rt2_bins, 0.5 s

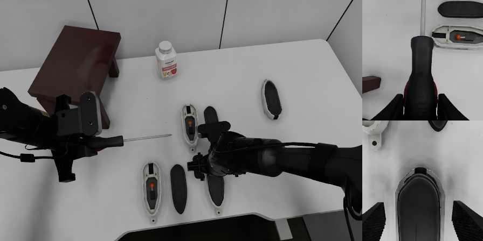R 271 -84 43, 25 -1 -97, -1 -100 1, 63. L 291 189 199, 21 -33 -92, -98 -7 -19, 32. Camera 29 29 693, 52 -6 -86, -11 -99 0

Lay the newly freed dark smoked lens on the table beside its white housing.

0 128 128 127 127 129 128 170 128 128 128 128 128 128 209
